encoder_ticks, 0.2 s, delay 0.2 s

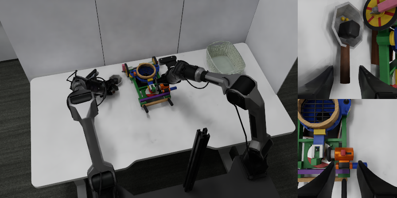R joints 40 114 -89 -24 45 45, 419 -46 136, 49 6 -87, 12 -99 0, 32. L joints 10 137 -96 -57 56 38, 499 208 29, 24 -67 -70, -2 -73 69, 36. Camera -433 230 1231, 57 -12 -81, -21 -98 0
2499,3350,1040,1780,2556,2561,32,2157,3601,961,1396,2684,2484,36

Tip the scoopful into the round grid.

2499,3350,1040,1780,2556,2561,33,2157,3603,956,1400,2689,2475,0
